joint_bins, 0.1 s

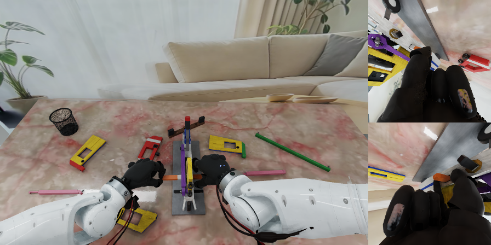R joints -26 -46 -27 -100 -3 30 -33, 421 -63 76, -2 66 -75, -100 -2 0, 33, tips -4 -133 192, 7 -169 187, -26 -133 97, -14 -131 88, 7 -125 77. L joints 57 -43 -7 -91 6 2 34, 419 47 81, 3 -78 -62, 100 3 1, 0, tips -23 141 186, -25 132 171, -41 124 94, -31 126 85, -12 122 85. Camera 96 -12 689, 68 -1 -73, 0 -100 1

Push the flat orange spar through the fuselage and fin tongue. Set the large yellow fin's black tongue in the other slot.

128 128 128 128 128 128 128 93 128 128 128 128 128 128 128 128 128 128 128 128 128 128 128 128 129 128 127 128 128 128 2 128 128 128 128 128 128 128 128 128 128 128 128 128 128 128
